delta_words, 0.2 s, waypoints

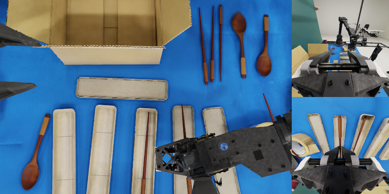R 103 600 -4, 0 100 -4, -100 -1 -5, 4. L -166 383 134, 100 1 -2, -2 -3 -100, 61. Camera 681, 2 98 21, 100 -2 0

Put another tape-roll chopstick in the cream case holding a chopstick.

R left 44 up 2 near 7 ccw 1 tipleft 1 close 4 L right 0 tipaway 0
